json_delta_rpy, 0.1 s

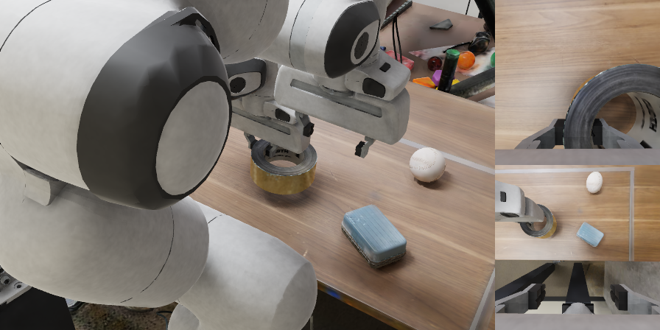R 324 -251 300, -2 0 -100, -1 -100 0, 78. L 482 -30 82, -1 3 -100, 0 -100 -3, 28. Camera -328 -514 829, 64 41 -64, 54 -84 0

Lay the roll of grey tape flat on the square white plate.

{"left": {"position": {"x": 0.2, "y": 0.2, "z": 0.4}, "grip": 0.00}}
